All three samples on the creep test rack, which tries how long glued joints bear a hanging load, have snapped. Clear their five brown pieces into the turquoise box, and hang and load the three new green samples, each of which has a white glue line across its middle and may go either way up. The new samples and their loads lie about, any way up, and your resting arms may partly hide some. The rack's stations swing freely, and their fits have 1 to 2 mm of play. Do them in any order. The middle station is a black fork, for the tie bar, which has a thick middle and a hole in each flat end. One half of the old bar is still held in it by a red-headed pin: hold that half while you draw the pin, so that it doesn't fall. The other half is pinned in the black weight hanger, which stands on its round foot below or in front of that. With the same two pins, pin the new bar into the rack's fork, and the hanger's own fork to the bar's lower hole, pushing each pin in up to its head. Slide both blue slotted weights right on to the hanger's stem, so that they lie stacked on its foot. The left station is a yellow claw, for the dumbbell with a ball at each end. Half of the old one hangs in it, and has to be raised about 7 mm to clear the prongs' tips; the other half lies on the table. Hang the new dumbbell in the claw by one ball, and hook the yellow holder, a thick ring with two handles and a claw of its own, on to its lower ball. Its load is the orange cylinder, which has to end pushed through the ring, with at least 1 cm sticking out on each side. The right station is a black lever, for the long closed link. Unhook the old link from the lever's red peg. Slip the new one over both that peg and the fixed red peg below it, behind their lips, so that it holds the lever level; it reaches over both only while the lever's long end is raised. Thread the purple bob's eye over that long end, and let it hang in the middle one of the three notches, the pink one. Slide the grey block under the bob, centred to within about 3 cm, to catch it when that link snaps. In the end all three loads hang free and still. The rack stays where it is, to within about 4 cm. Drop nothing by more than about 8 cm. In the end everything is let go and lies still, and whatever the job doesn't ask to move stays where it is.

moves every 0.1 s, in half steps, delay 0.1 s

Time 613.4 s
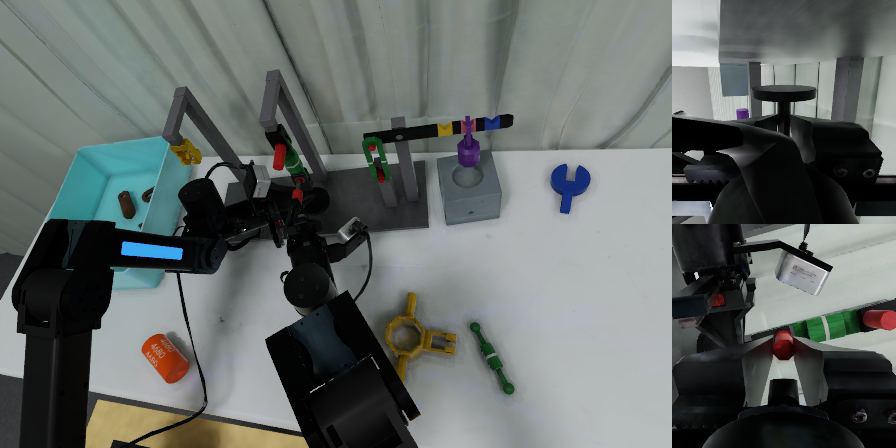C557 R443643352476494597525403500015 L446658364593514533467501594013

R500504516
R500504510
R500504510
R500504512
R498504512
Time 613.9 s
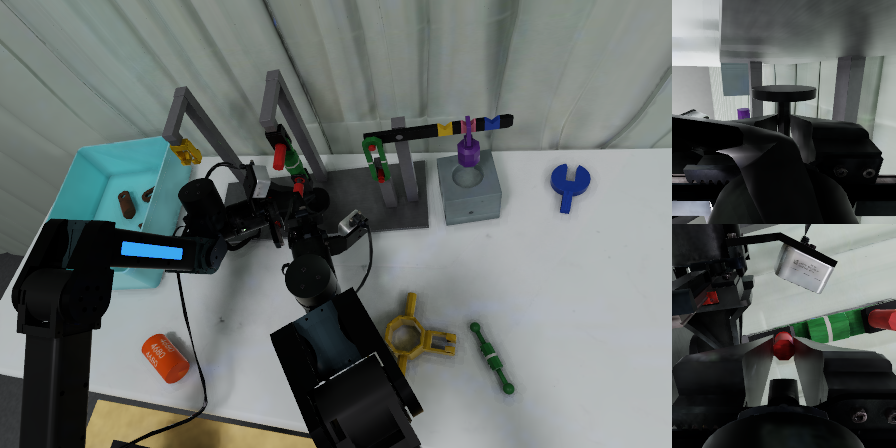C557 R443643355476493597525403500015 L447658364594514532467501594013

R498504512
R500504514
R500504512
R499504508
R500504510
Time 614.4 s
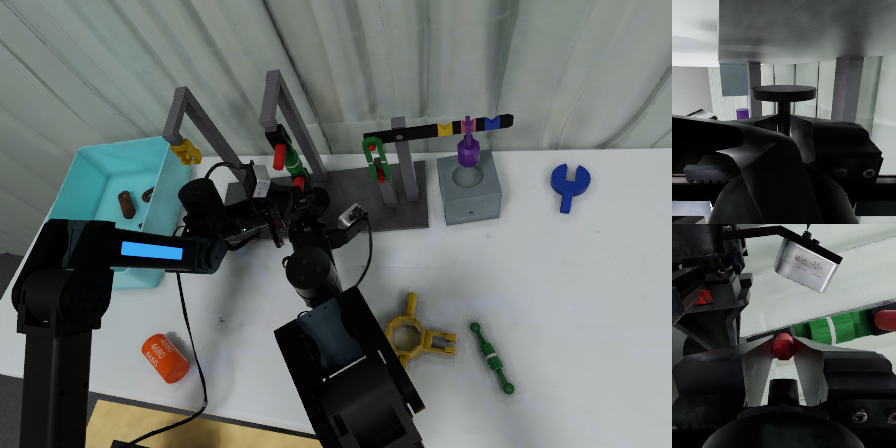C557 R443643358476494597525403500015 L446658365593514533466501594013

R499504508 L503498495
R501504506 L505498493
R503504504 L507498491
R503504504 L505498491
R502504502 L505498491
R502504502 L505498491
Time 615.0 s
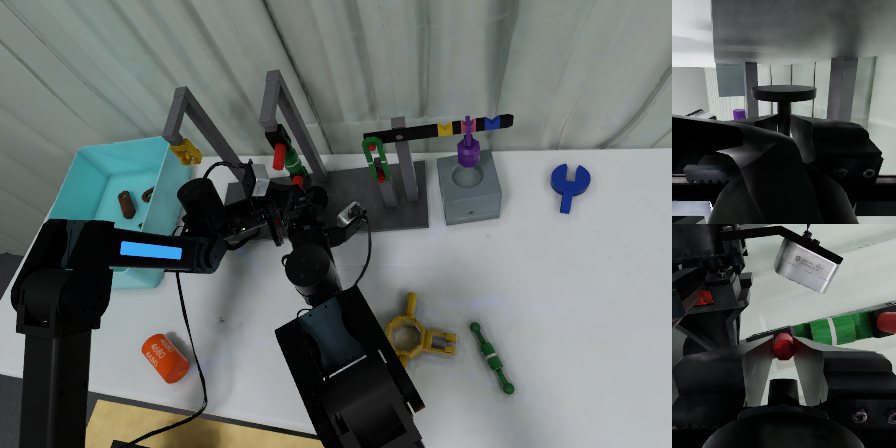C557 R443643359475493597525403500015 L446658365593514535465501594013

R504504501 L507498491
R504504501 L507498491
R502502502498502500519 L505500493
R502502502498502500519 L505500493
R504504497498502500515 L503502495
R503500491 L490506516500490502490
R503496479502500500500 L483508523500486502490
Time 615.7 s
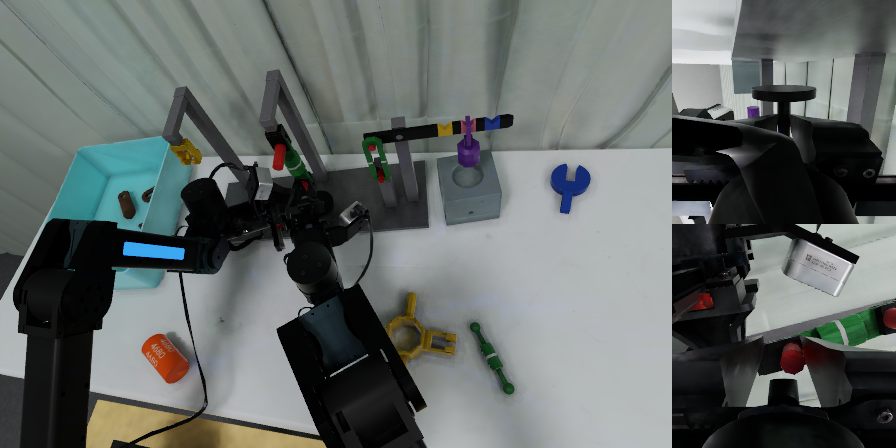C557 R444645359476495597525403501033 L449658361595513527473502596013

R503494469 L483508523500486502490
R509490454504498497500 L484506525500486502516
R516488445503500495500 L487506520498488502516
R527478441502500488500 L488504512498492502513
R537472440501500480500 L490506503
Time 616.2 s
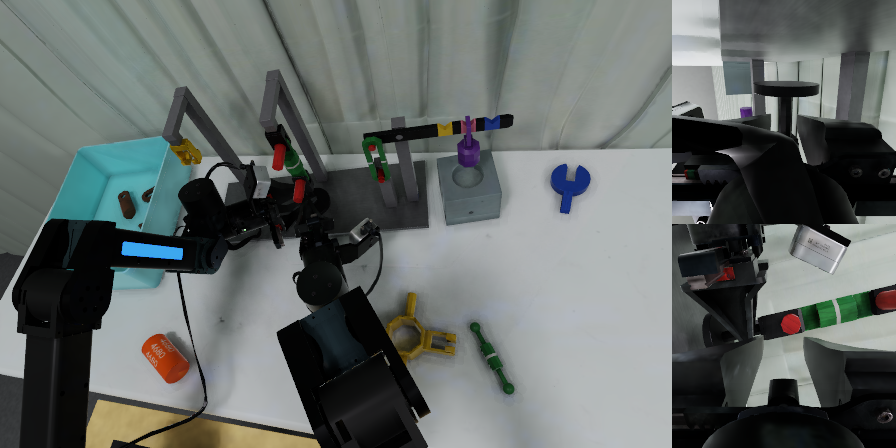C557 R449646349476499597521402504033 L447658364594513532468500595027

R529472461504498483500 L492506501
R535474466501498480500 L484504498
R544476459498498472500 L475502498496496501500
R541474463498500472500 L475500498
R541476463497498470500 L474494490500500502500
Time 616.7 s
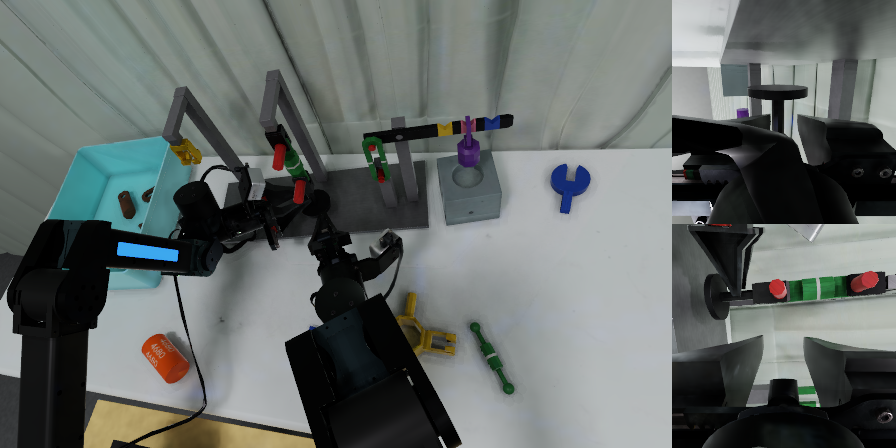C557 R458642340476505597506400506033 L443659364593514534466501594027

R548480456495498466500 L469494480
R539480462496498472500 L471496480501504504500
R543478465495500470500 L475500469499508508512
R548482458495498466500 L483502454500514514512
R541482461495498470500 L487504455500514512507
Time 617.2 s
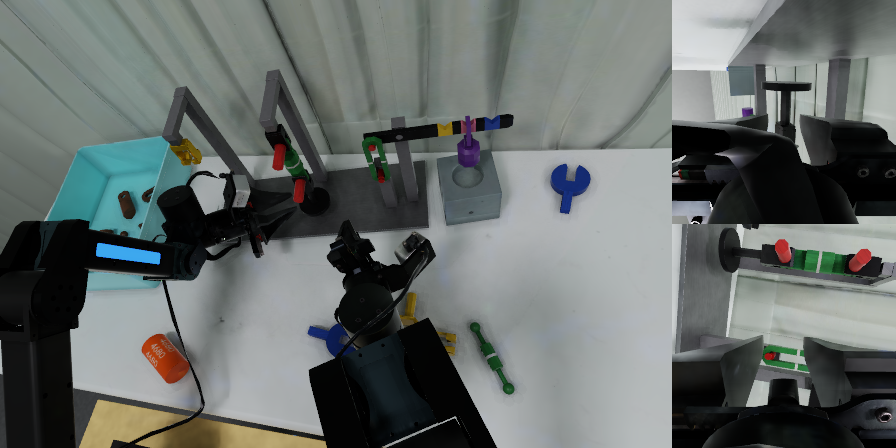C557 R470637330478516596481403512033 L437658358594518530469499595038

R545482463495498470500 L492510449500516516500
R548480456495498466500 L498514436499522520500
R539480462495498470500 L501510441499520518500
R545482463495500468500 L502512435499522520500
R550484456493498467500 L503516427497524523500
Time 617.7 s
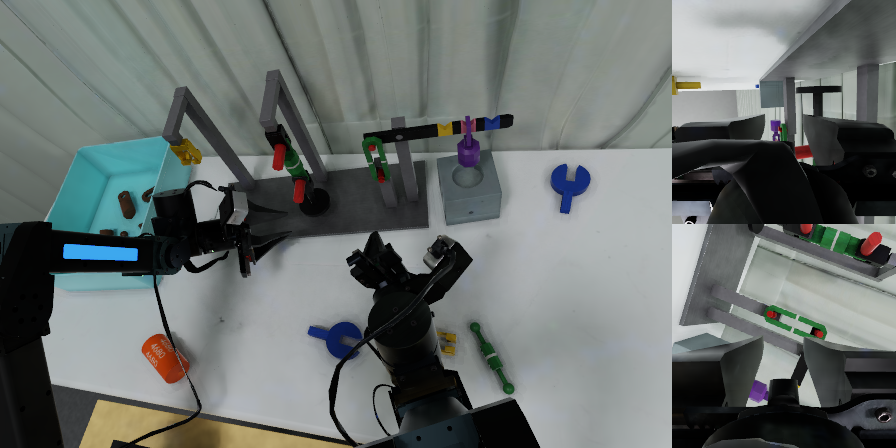C557 R481633322482526595460410517033 L436659347593531518482495598038

R545484463495498470500 L504512435497522521500
R543484461495498468500 L504514435497522521500
R548482456493498467500 L502514431500524524500
R545482463495498470500 L501510439499522520500
R545486461493498469500 L502510435499522520500
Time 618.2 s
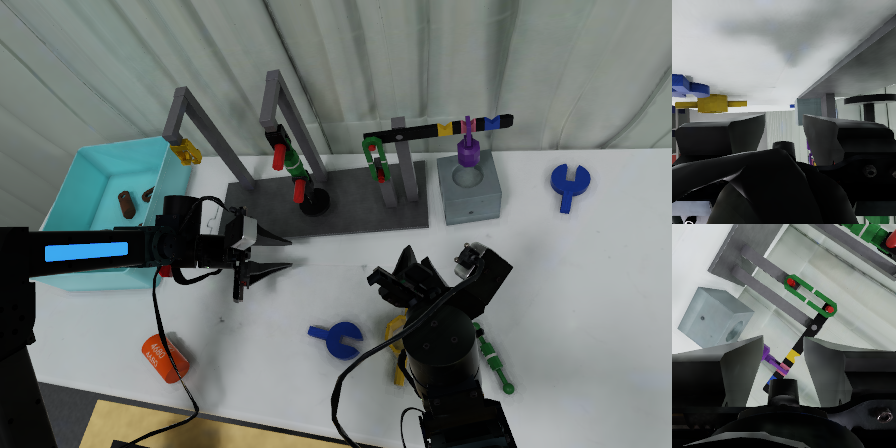C557 R492629314489533594443421521033 L436662334589545503499495600038

R548486454493498467500 L501510429499524522500
R543484461494498471500 L502508435497522521500
R543486461493498469500 L500510433497522521500
R550484456493498467500 L497510428497522523500
R545484461494498471500 L498506436497520521500
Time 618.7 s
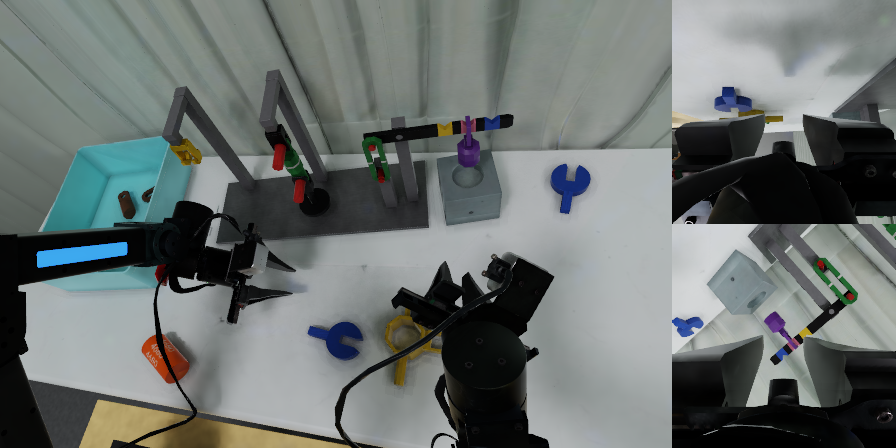C557 R505625303498541591425439526033 L437664320579560488518495598038

R543486461493496469500 L499506441497520519500
R548484456493496467500 L499508439497520519500
R543484463495498470500 L500506445496516517500
R543484461493498469500 L498502458496512513500
R548482456493498467500 L495500468495508509500
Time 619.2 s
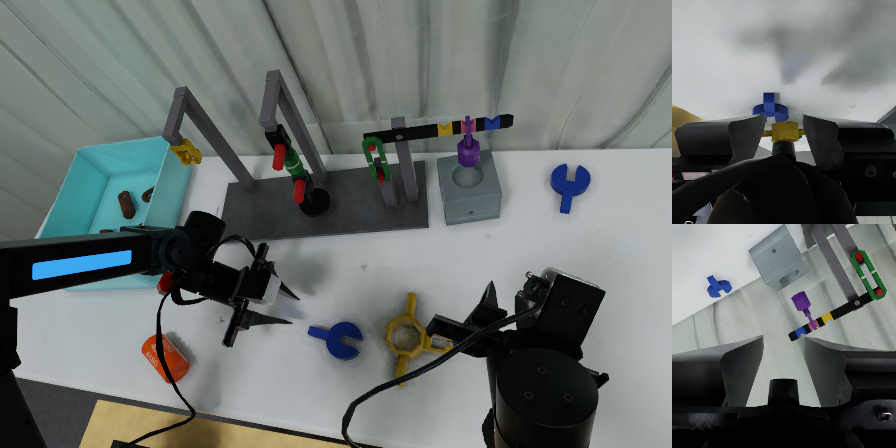C557 R516622296507545589414457528033 L437665310570569480530497595038

R543482463494498471500 L498500472495506507500
R543482463493496469500 L499498478495504505500
R543478463495496468500 L498498484
R544476467497496470500 L498496488
R533480475496496474500 L498496488
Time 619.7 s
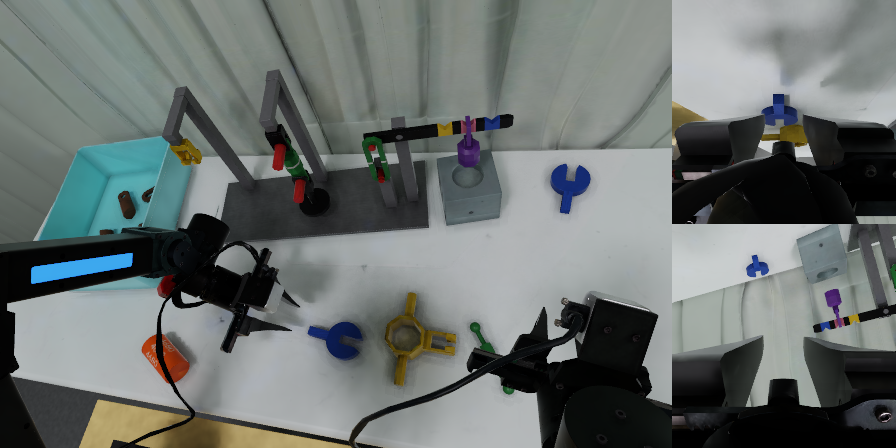C557 R527619286518548586407479531033 L437666308567571478533499594038

R525480480497496478500 L498496488
R520480483499496482500 L498496488
R516482487502496486500 L499498492
R513484490502496488500 L499500494
R509484493502498490500 L499500496
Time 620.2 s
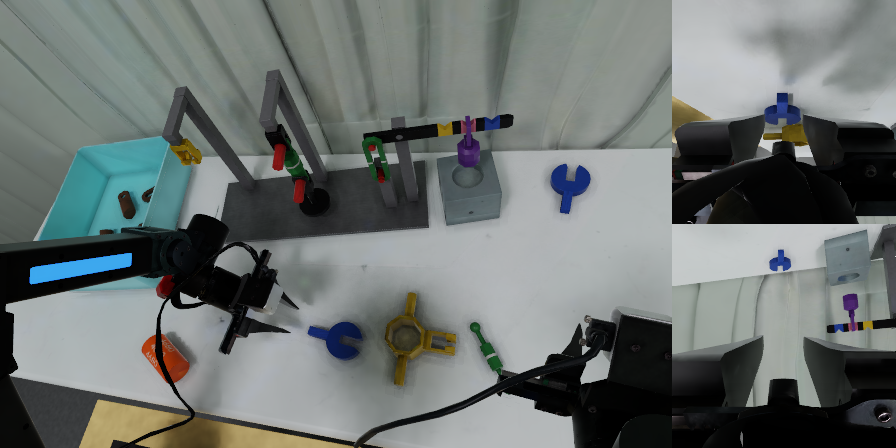C557 R534617281523548584405493530033 L437665307566571476533500594038

R507486495502498490500
R509484495502498490500
R509482495502498490500
R507484495503498491500
R502486500503498495500
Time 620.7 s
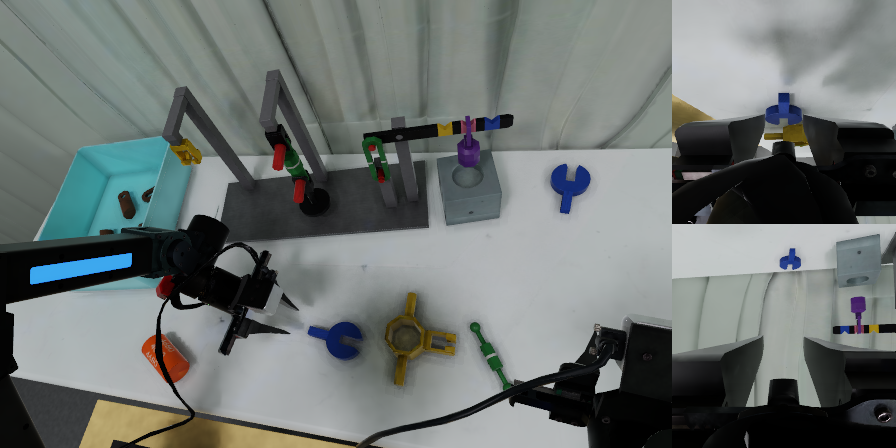C557 R537617279526548584405499530033 L437665307566571476533501594038

R498488502
R496488503
R496486503506498497500
R496486503506498497500
R496488503
R498492502
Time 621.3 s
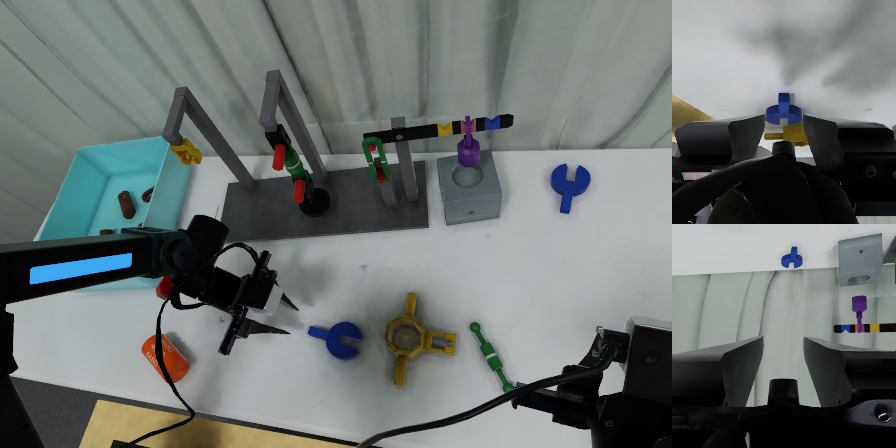C557 R537616279526547584405500530033 L437665307566571476534501594038

R498494502
hold
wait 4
L506504499
L510508497
L519520495
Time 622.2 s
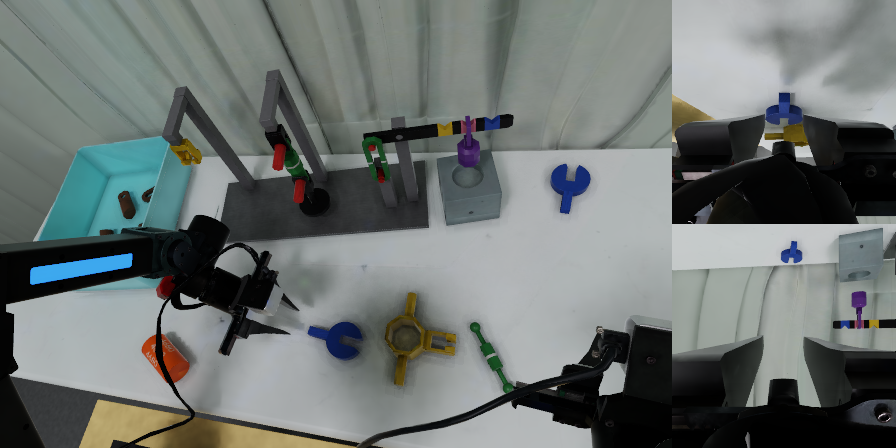C557 R537615279527546585405500530033 L437666306566571476534500594038

L523528492
L517524495
L516520498
L516520500
L516522496
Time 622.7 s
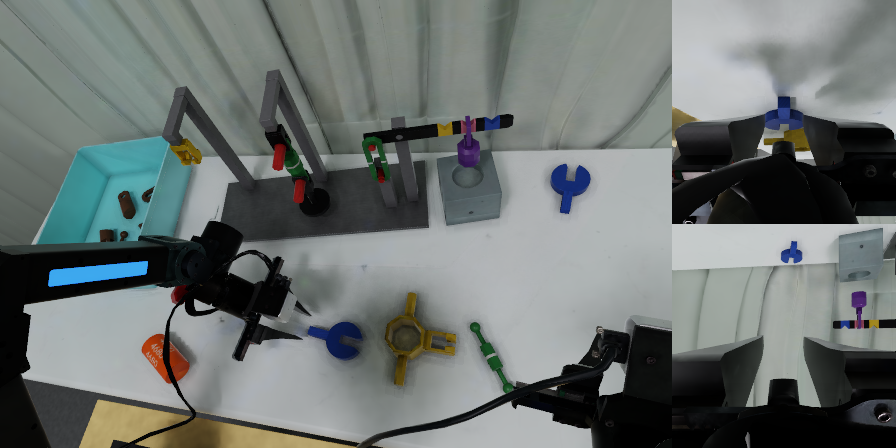C557 R537615279527546585405500530033 L441670305566571476535500594038

L514518496
L508512499
L508512501
L508514499
L510516497
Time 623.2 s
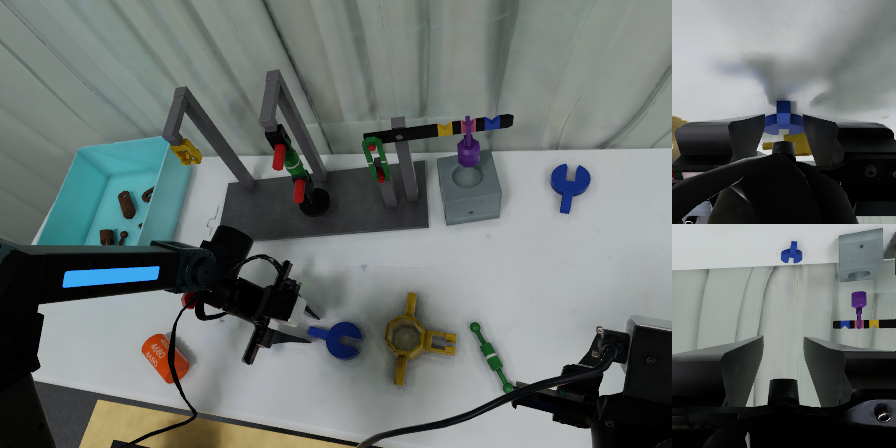C557 R537615279527546585405500530033 L444672304566571476534500594038

L508514499
L506512499
L502508502
L500506502
L500506500500500500461
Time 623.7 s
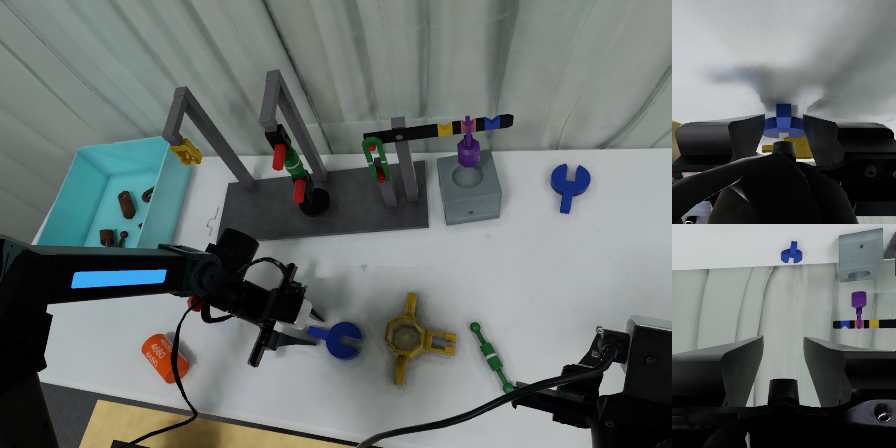C557 R537615279527546585405500530033 L445674303566571476534500594038

L500506502500500500461
L500506502498498500475
L500504502498498500487
L498504500500500500487
L498504500500500502487
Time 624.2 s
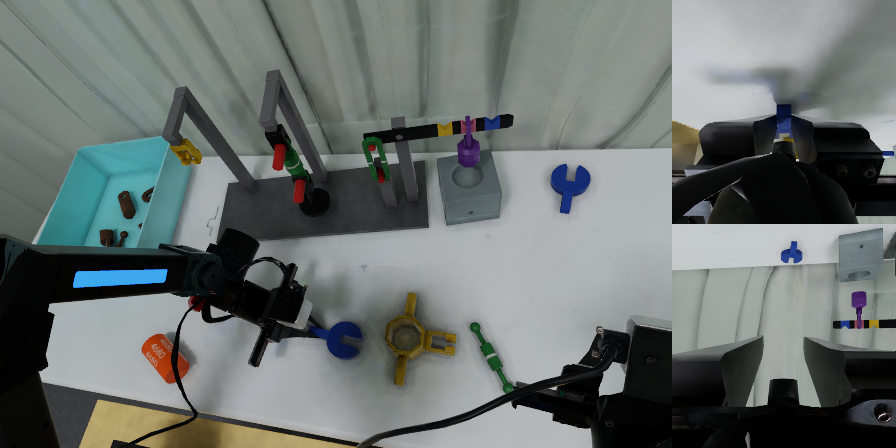C557 R537615279527546585405500530033 L445674304567570476534500594014

L498504500
L498504500
L498504500
L498504500
L498504500
L498504500
L498504500
L498504500
L498494500
L498484500
L497470507500496500490
L496454511500490498490
L490450526499480496490
L485454535499472496490
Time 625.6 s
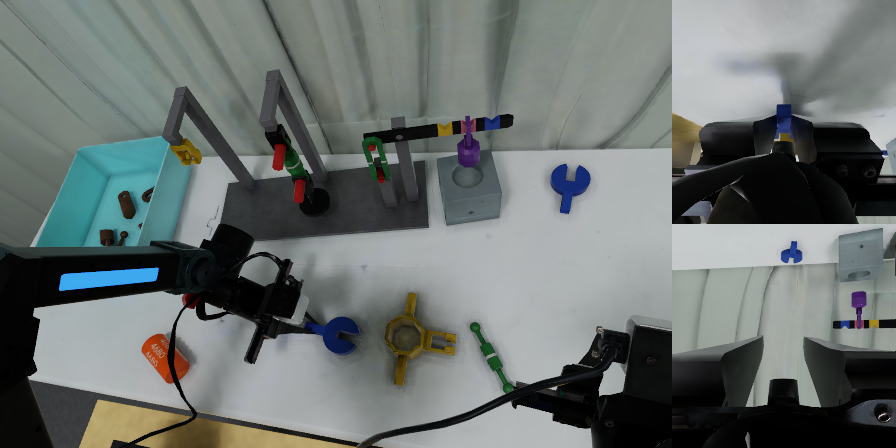C557 R537615279527546585405500530033 L444670305566572479530500595014

L479466548499464496490
L478472554499460496490
L476474558499458496490
L477474560501458494490
L479472560503458493490
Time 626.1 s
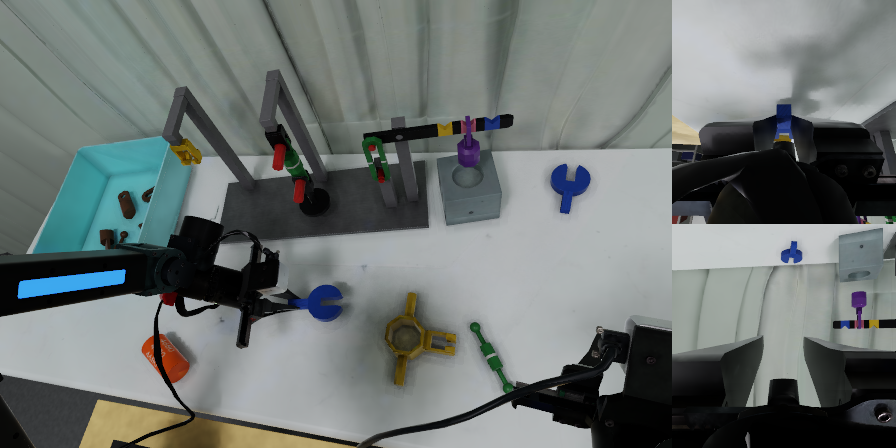C557 R537615279527546585405500530033 L437665317570572500498501600014

L477472562503458495490
L477472562503458495490
L475472562503458495490
L475472560503458495490
L475470562503458495490
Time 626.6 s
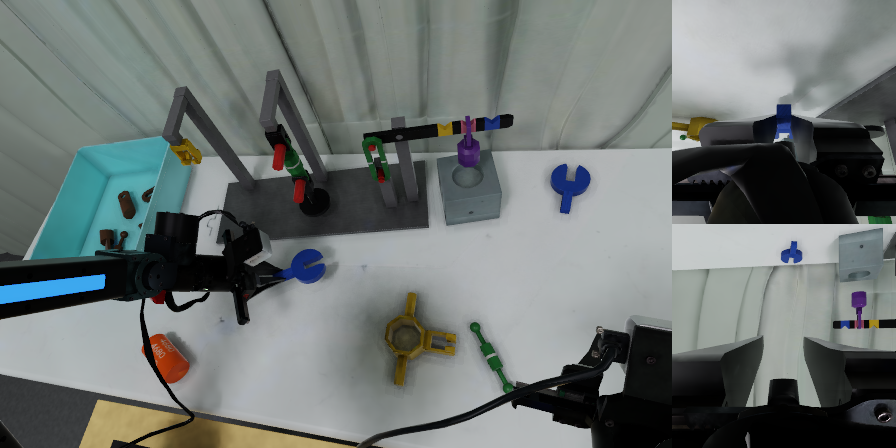C557 R537615279527546585405500530033 L431663328566572521469501595014

L475472562503458495490
L477472560503460495490
L485474545505472495490
L492476542505478495490
L498478541506482497490
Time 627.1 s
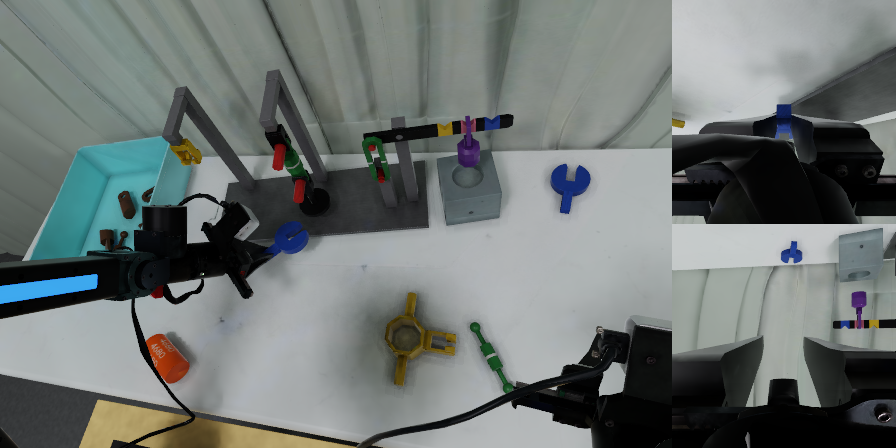C557 R537615279527546585405500530033 L426661338557573538443502582014

L498480541506482497490
L505488532506488497490
L510492527506492497490
L512490525506496497490
L512488525506496497490
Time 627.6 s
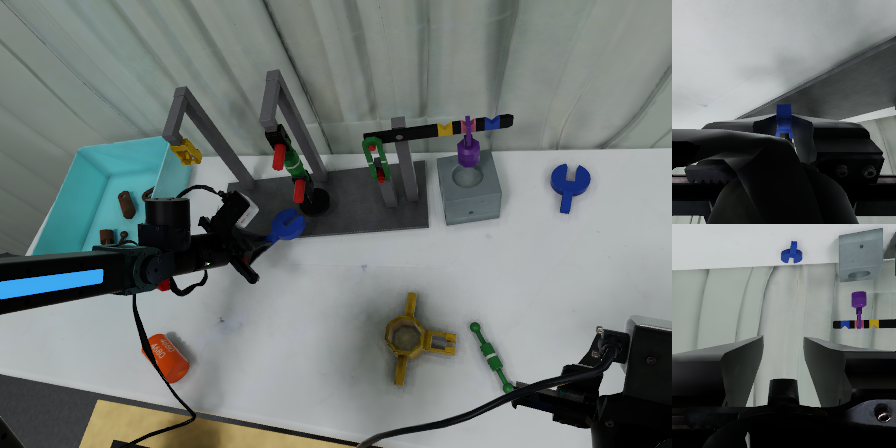C557 R537615279527546585405500530033 L425662344552573545434501575014

L513490522506498497490
L517492520506500497490
L512488514506502497490
L508484513508502497490
L506484511506502497490
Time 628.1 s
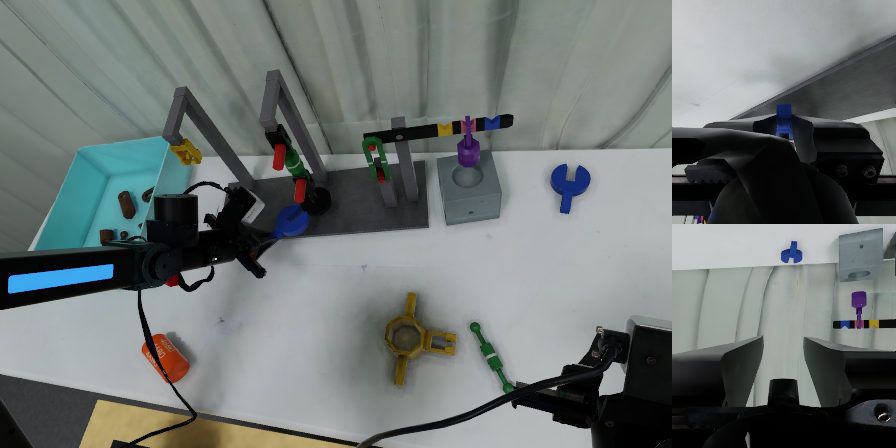C557 R537615279527546585405500530033 L427663346551573545433501574014

L505484509505502495490
L505484509505502495490
L505484507505502495490
L505488505
L505490505
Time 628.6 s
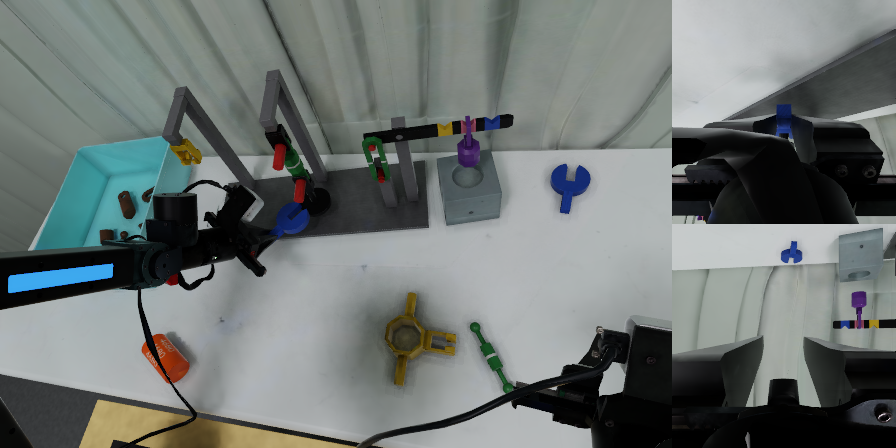C557 R537615279527546585405500530033 L427662347552572546433500575014

L503492504
L500494502
L500496502
hold
hold
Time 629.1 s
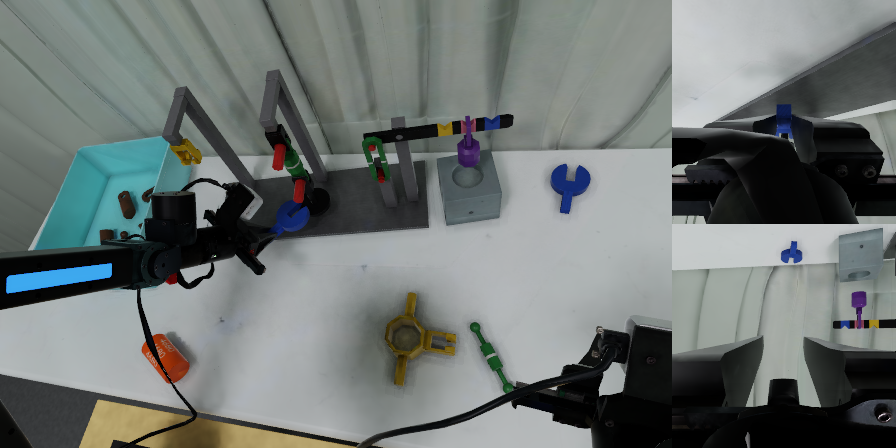C557 R537615279527546585405500530033 L427661347553570547434500575014

hold
L502500502502500502490
L505504503
L507506509505498503490
L510512515507498503490
L515512518505498503490
L517510520
L521506521
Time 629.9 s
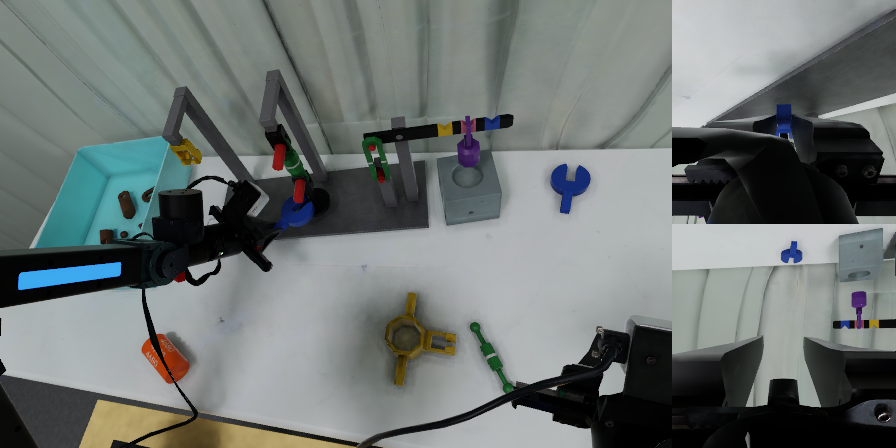C557 R537615279527546585405500530033 L430661350553569550434497575014

L521510517
L511514508
L509512507
L507512507
L509510509
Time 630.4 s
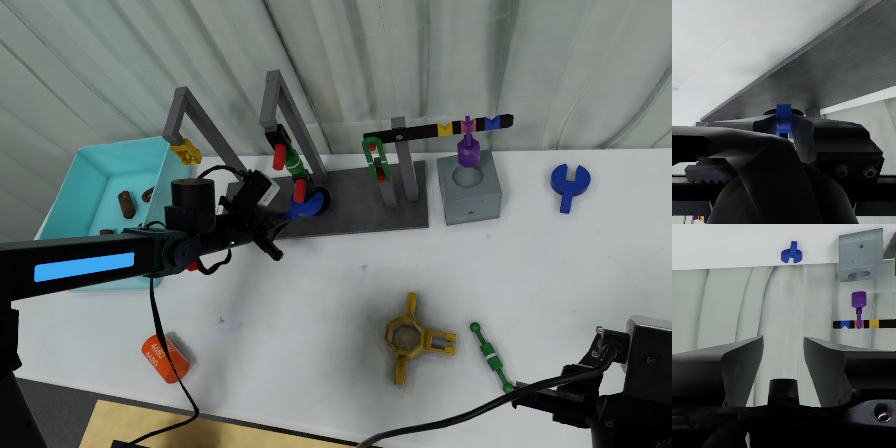C557 R537615279527546585405500530033 L434661354553568550434496575014

L509512505
L507514505
L507516505
L505516503
L502514500
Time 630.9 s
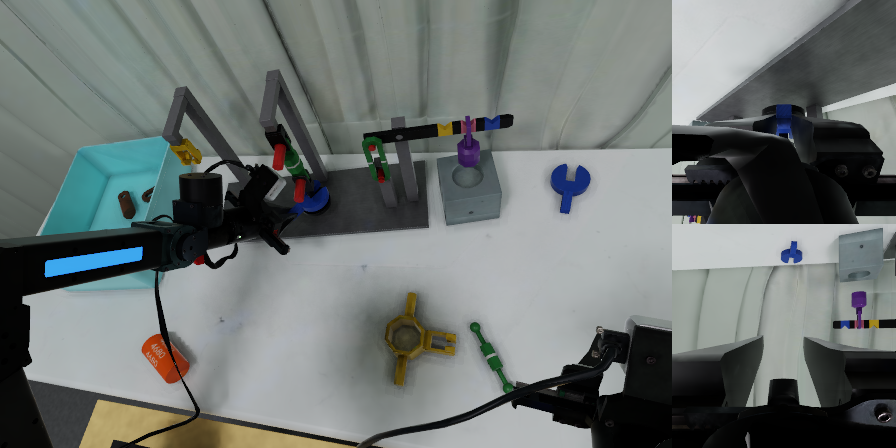C557 R537615279527546585405500530033 L437661356553568550434496575014

L500514498
L498514498
L498512498
L498510498
L498510500
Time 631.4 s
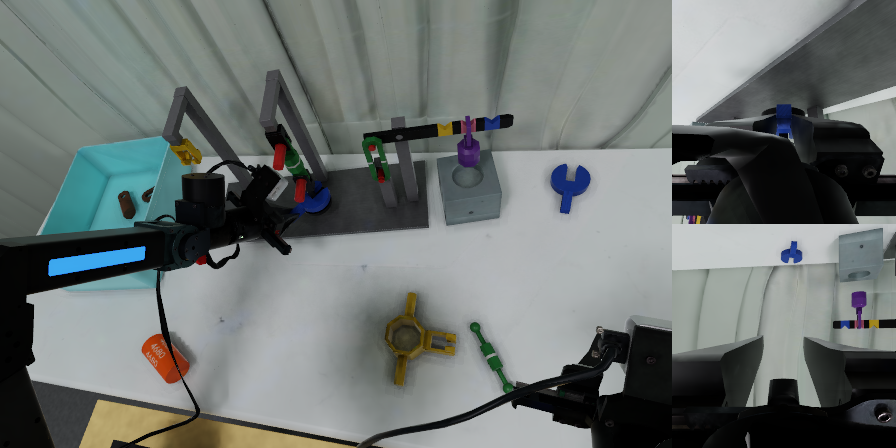C557 R537615279527546585405500530033 L437662356553569550434497575014

L498508498
L500506498
hold
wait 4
R502508510500500500506 L498502500502500500514
R505518519500500500506 L500500500502500500514
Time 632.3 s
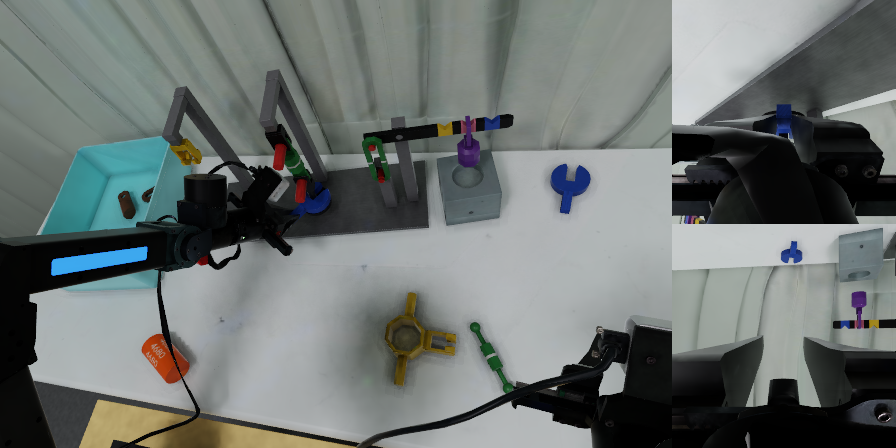C557 R537615279526546585405500530034 L437663356552569550433496574014

R510532539 L498498498500500500512
R512540553500504500500 L495498497
R511530547 L495498495
R513528547504504499500 L493490493
R514534554 L491484491
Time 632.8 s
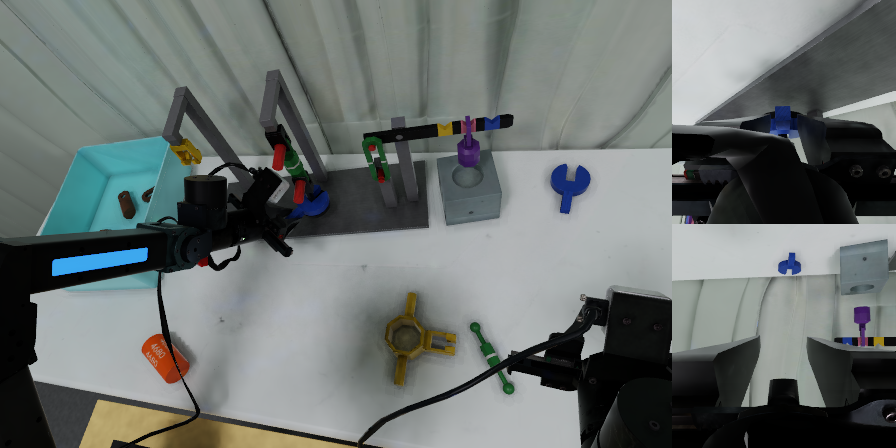C557 R539625289526548584405500530038 L437663356552570550433497574027

R513540561502504500500 L489478494
R511518543 L489486496
R513518543504504497500 L484482488
R514532552 L479476481500498498500
R515544560502504500500 L477466479
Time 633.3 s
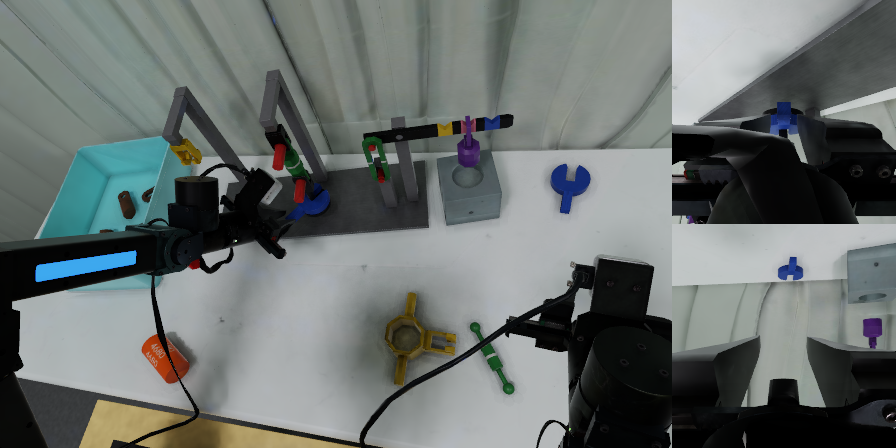C557 R541633299527549583405500531038 L434660354551570550432497574027

R510524541 L486476488
R510524541 L479474481504496497500
R512534551502504500500 L467470471504492497500
R513548559 L459456470506488497500
R510530539 L472466486506490497500
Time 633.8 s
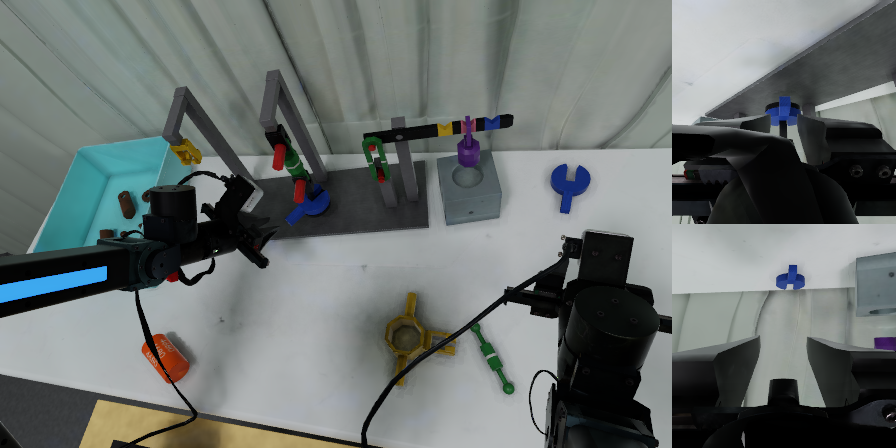C557 R543642311529549583405501532038 L429654348550569553430496571027

R510530539500504502500 L467468481506486497500
R511538549 L457466470507482495500
R513552557 L446454466509476495500
R507536535 L465464483508484497500
R507534535498504500500 L465466481508484497500
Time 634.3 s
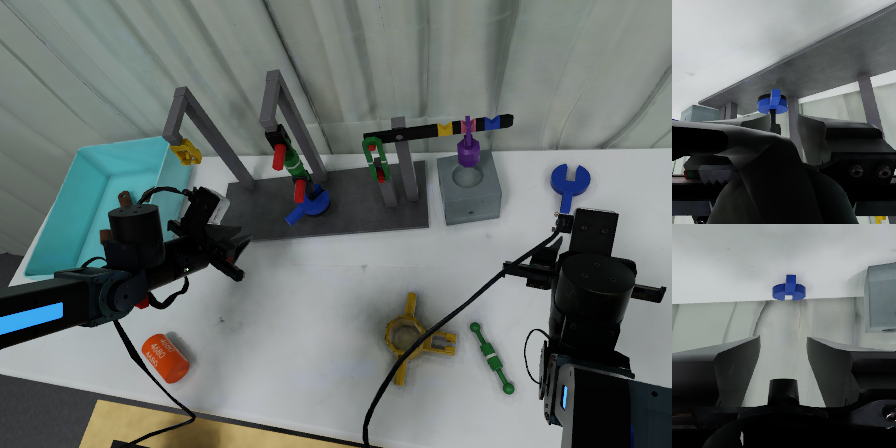C557 R545651322529549582406500534038 L420647341545565561422495562027

R511542547 L455464470507480495500
R512556555 L444454464509476495500
R507540533 L463466481508482497500
R506534529 L462468479506482497500
R510536537498504500500 L455464468507480495500
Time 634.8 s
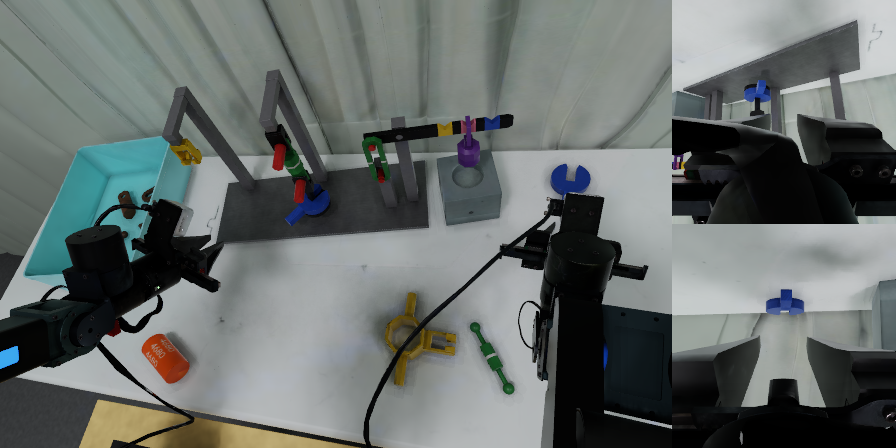C557 R547659332530549582406500534038 L411640334537561570414495551027

R511546543 L445454460509476495500
R508540529 L443456460507476495500
R503534518 L443458460507474495500
R504528512 L443460458505474495500
R503522504 L443460456505474495500
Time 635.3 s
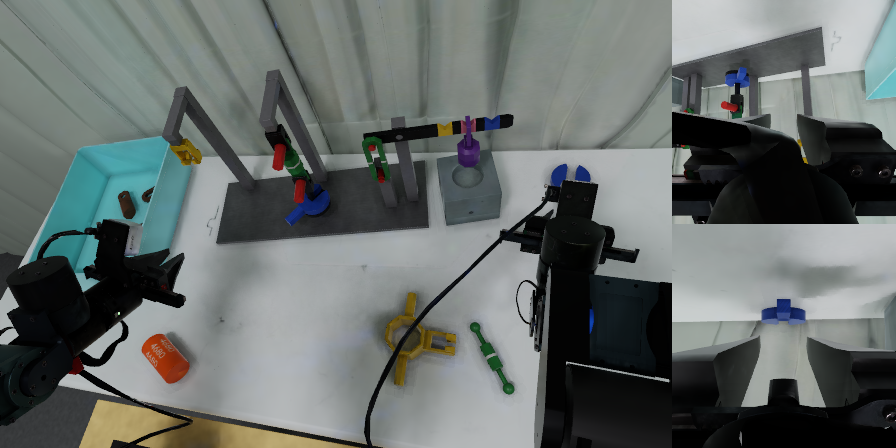C557 R549665341531549582406501535038 L399629324525554580406496533027

R500518498 L443460456505476495500
R499514496 L447466457505478495500
R501514496 L463478471504484497500
R501514496 L470484476502486498500
R499514496 L470482478504486497500
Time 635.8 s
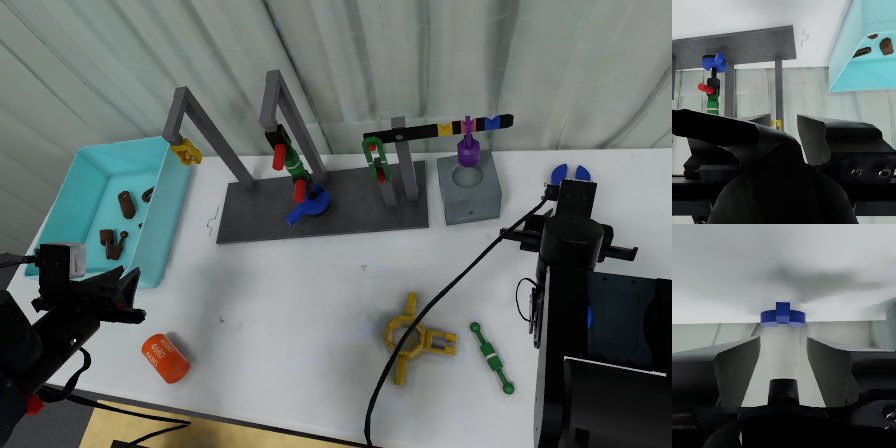C557 R549666341531549581406501535038 L389622316515550585402498518027

R499512496 L470480478504486497500
R500506498 L475484482504490497500
L480486485502492498500
L484488488502494500500
L488490488502494500500
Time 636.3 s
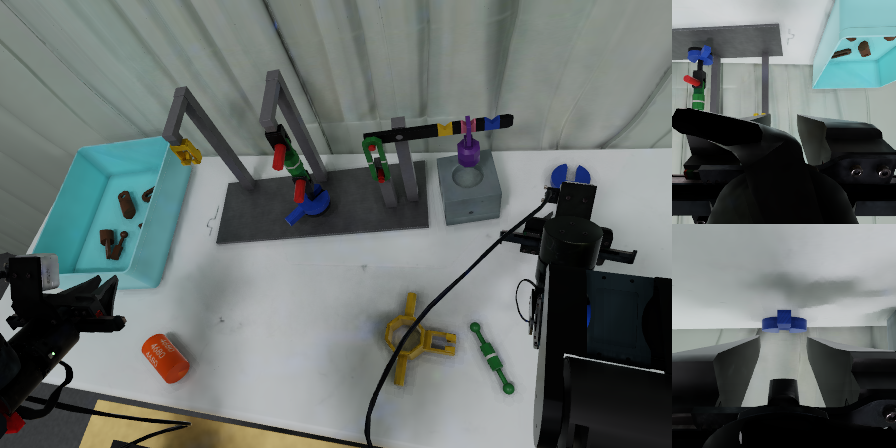C557 R549667341531550581407501536038 L384619313509549587401499511027

L488486490504494499500
L486486490504494499500
L486488490502494500500
L489492494
L493492497
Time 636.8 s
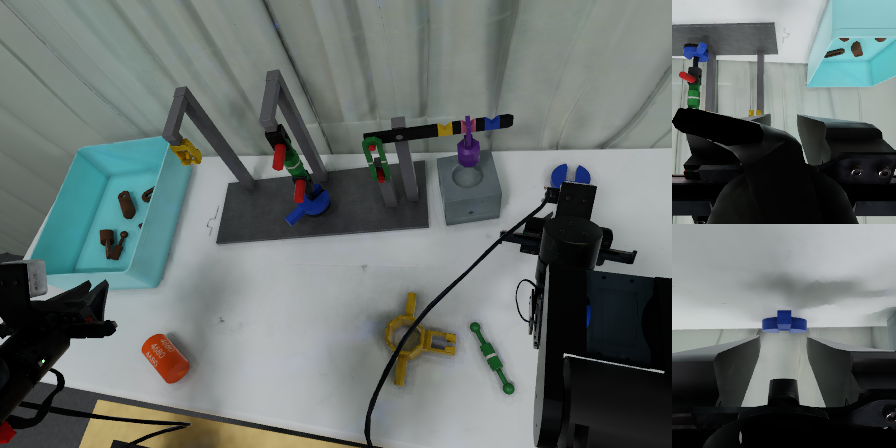C557 R549667341531550580407501536038 L382617310507548588400499508027

L496490499
L496490501
L496492501
L496490501
L496492501
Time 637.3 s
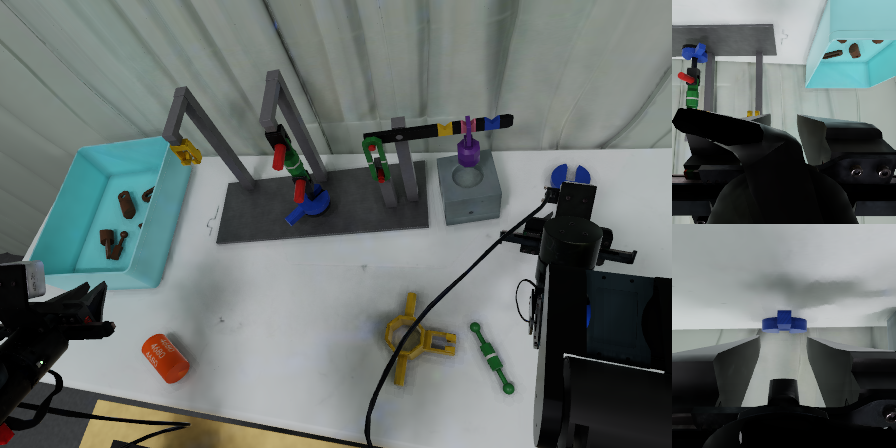C557 R549667341531550580407501536038 L382617310506548588400499507027

L498496500
hold
hold
hold
R503502506
R503506510
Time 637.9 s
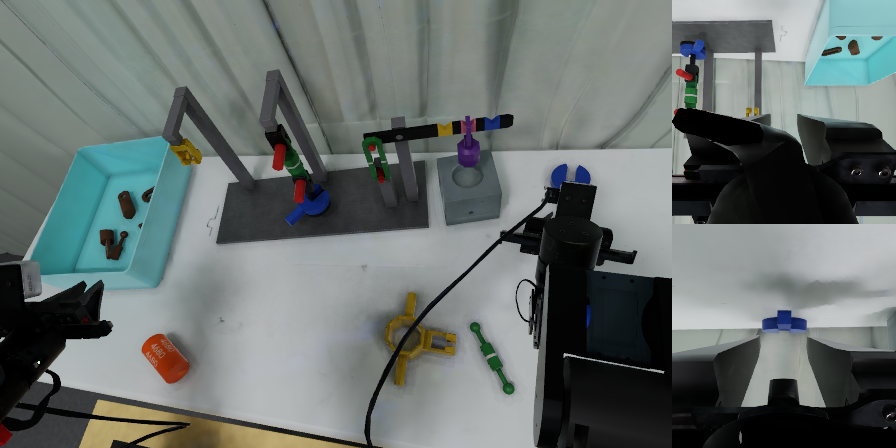C557 R549668341531550581407501536038 L381616310506547588400499507027

R507512521
R510518527
R507514519
R506512515
R507510517
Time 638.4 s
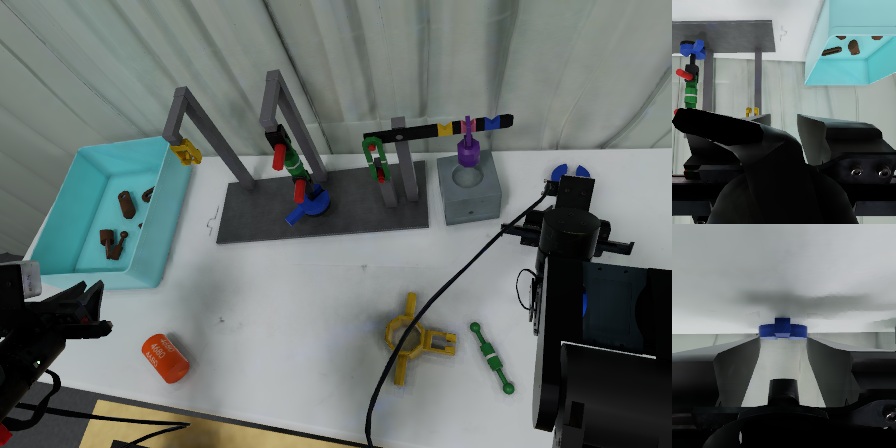C557 R550670346531550581407501536038 L381616310506547588400499507027

R505512517
R504512514
R503506508
R503506508
R503506510
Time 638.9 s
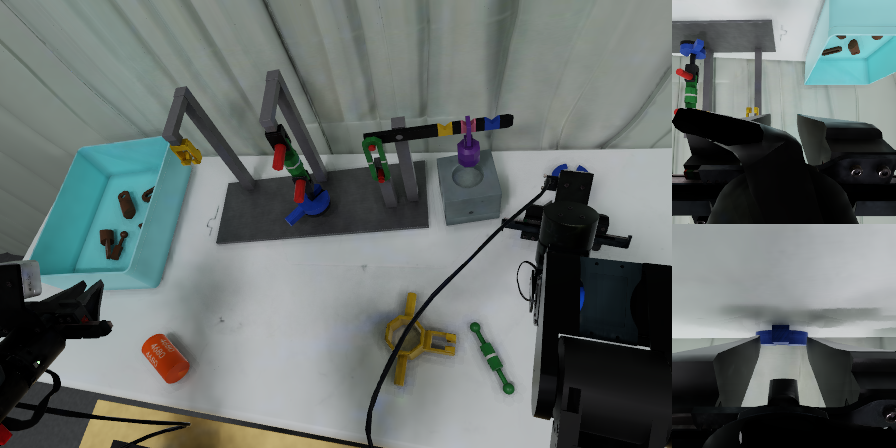C557 R551672349531550581407501536038 L381616310506547588400499507027

R505508509
R503506508
R503504506
R503504504
hold
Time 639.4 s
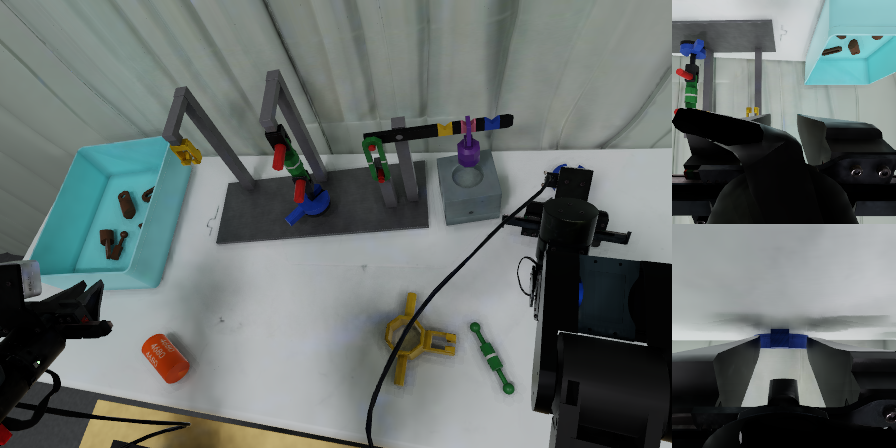C557 R552673351531550581407501536038 L381616310506547588400499507027

R500502500500498502461
R500500500500498500461
R502500500500500500475
R500500500500500500487
R500500500500500500487
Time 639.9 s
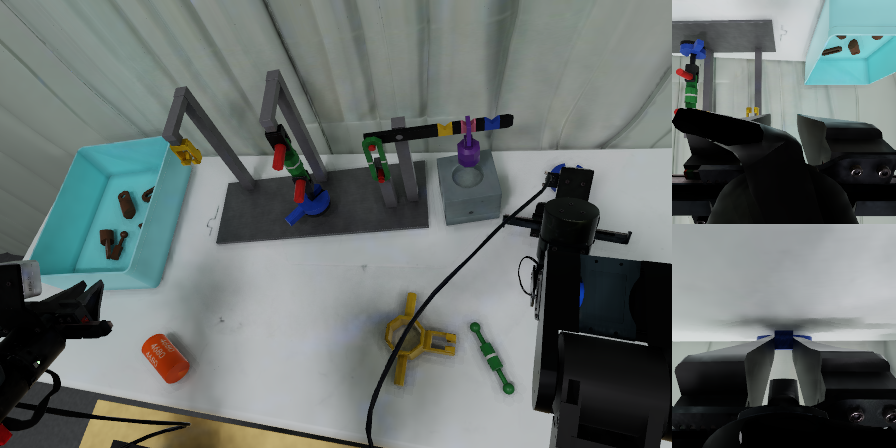C557 R552674351531550580407500536014 L381616310506547588400499507027

R500500500500500500487
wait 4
R500492500
R500482500
R490462489500498500490
R481442483502496500490
R463426467504490497490
R448422453504486497490
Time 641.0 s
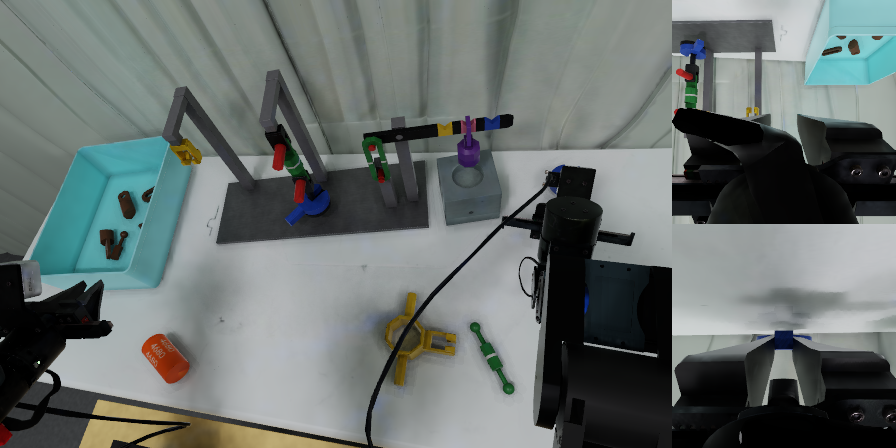C557 R551668347530552580406500535014 L381616310506547588400499507027

R444432452504486497490
R445440458506486497490
R451448459506488497490
R468462477506492499490
R468458477506492499490
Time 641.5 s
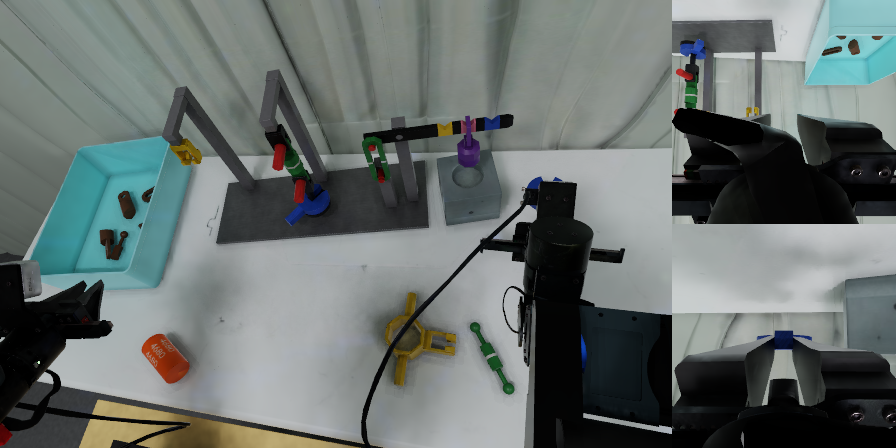C557 R538657335522553582403501526014 L381616310506547588400499507027

R462454465506490497490
R453446459506488497490
R466460477506490497490
R460464478506490499490
R449466471504486499490
